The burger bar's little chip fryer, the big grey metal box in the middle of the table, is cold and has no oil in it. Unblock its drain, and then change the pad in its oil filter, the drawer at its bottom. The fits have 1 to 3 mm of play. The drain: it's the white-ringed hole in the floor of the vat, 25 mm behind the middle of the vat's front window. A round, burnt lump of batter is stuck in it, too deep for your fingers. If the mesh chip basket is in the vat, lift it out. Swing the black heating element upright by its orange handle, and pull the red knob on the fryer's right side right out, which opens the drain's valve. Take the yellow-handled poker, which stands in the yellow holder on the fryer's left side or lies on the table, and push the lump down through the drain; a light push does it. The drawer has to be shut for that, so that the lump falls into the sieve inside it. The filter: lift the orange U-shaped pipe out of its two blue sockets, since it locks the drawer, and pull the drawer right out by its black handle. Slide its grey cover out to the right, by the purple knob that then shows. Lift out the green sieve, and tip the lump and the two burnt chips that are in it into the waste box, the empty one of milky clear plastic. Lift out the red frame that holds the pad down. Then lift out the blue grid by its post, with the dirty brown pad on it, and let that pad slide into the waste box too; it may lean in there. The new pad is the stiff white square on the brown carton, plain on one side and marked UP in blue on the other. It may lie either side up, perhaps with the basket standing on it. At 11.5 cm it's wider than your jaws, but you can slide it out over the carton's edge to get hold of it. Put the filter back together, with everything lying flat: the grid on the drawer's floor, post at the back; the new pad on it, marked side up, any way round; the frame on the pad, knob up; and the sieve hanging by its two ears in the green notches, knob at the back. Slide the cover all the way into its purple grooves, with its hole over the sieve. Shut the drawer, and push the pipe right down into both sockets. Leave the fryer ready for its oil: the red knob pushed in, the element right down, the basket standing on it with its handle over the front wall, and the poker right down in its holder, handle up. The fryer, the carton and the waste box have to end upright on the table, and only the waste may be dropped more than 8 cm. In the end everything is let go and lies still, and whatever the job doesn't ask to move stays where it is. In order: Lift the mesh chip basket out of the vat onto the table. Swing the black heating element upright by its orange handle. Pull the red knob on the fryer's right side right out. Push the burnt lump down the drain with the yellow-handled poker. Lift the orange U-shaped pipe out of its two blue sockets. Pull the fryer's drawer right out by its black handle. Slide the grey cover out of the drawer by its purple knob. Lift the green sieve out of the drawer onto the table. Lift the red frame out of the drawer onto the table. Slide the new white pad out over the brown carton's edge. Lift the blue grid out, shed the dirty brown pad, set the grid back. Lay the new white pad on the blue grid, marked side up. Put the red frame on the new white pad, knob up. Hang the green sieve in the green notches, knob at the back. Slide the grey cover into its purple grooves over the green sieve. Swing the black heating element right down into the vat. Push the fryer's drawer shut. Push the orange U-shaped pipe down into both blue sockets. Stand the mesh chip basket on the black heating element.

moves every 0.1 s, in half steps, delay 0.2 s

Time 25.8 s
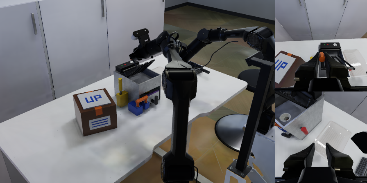C531 R542658566437576514515494599031 L494627535444553564575499566014

R471480448492476507500 L452468561518502516500
R475480454494480505500 L454472558516502515500
R482488467495486504500 L470482543513502510500
R491494478496490502500 L476488535510502507500
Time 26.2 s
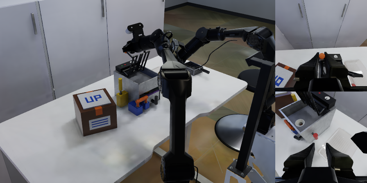C531 R537655559432573504503497600031 L486622544440542568575499566014

R497498488497494500500 L479490532508502506500
R498498489497496498500 L478490533510502507500
R500500490 L480492530508502506500
R500500490 L485492526506502505500
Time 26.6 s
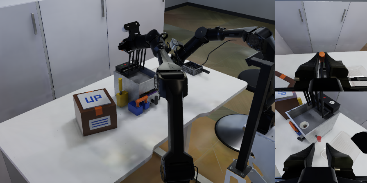C531 R535654557430572502500497600031 L481621550439537570575499566014

R502502491 L491494518505502504500
R501502496 L492494517505502504500
L492492517505502504500
L490492520506502505500
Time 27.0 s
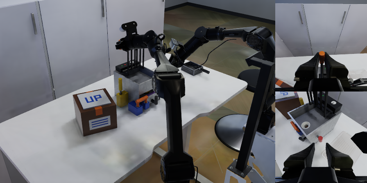C531 R535653556431572500498499600031 L478621553438534571575499566014

L490492520506502505500
L495492516505502504500
L499492512
L502492507
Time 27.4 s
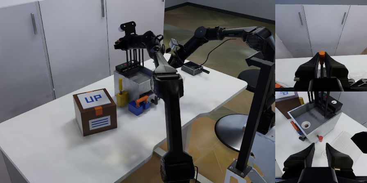C531 R535654556431573499498499600031 L476621555438532571575499566014

L504492505
L504492505
L504492505
L504492505
L504492505
L505492504
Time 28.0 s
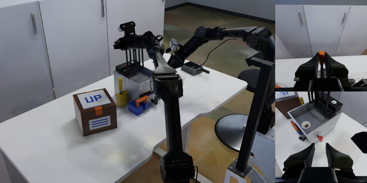C531 R535654556431573499498499600031 L476621555437532571575500566014

L503492502
L502492501
L502494501
L503494500
L503494500
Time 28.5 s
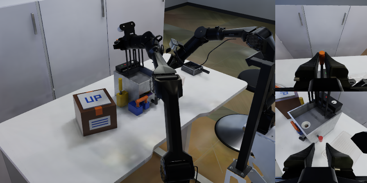C531 R535654556431573499498499600031 L475621556437531571575500566014

L500494500
L500494500
L501494498
L503496500
L502496501
L500496500500500500521
L500496500502500501521
L500502497498498499513
L493516492495496496500
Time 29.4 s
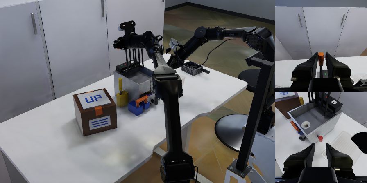C531 R535654556431573499498499600031 L476619557438529573576499565027

L493516490494494498500
L494516491495494496500
L495514494495496496500
L515500474
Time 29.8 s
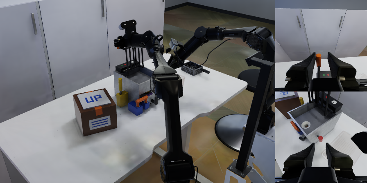C531 R535654556431573499498499600031 L477619557439529574577499564034

L536490455
L543470440498500499500
L543450435497502500500
L530454450
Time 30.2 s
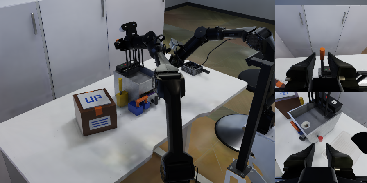C531 R535654556431573499498499600031 L479620551437532571575500566034

L521474456487506498500
L514496458476512495500
L515532466469522492500
L513554472466528489500
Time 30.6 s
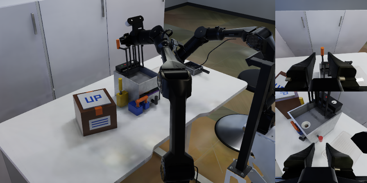C531 R535654556431573499498499600031 L485612543440534572577501564034

L512570481467532490500
L515578486467534490500
L518580489472536491500
L518578489476538489500
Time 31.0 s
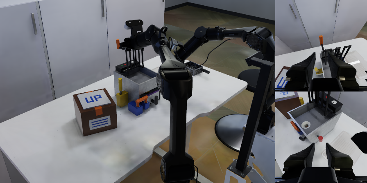C531 R535654556431573499498499600031 L488620538453551572586507551034

L518576489480538487500
L520574490482540487500
L521570488491540486500
L521564486498542486500
